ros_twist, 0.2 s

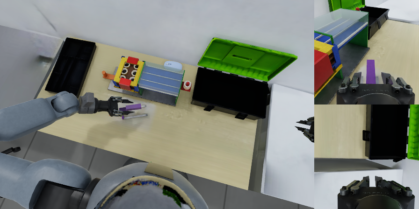R 394 -477 271, 34 0 -94, 94 1 34, 14. L 345 195 99, 33 -76 -56, -92 -40 0, 48. Camera 124 8 948, 30 8 -95, 25 -97 0

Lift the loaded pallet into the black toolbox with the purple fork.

right_twist: {linear: {x: 0.000, y: 0.000, z: 0.000}, angular: {x: 0.00, y: 0.00, z: 0.00}}
right_gripper: {position: 0.014}
left_twist: {linear: {x: 0.011, y: -0.026, z: -0.020}, angular: {x: 0.00, y: 0.00, z: 0.00}}
left_gripper: {position: 0.046}
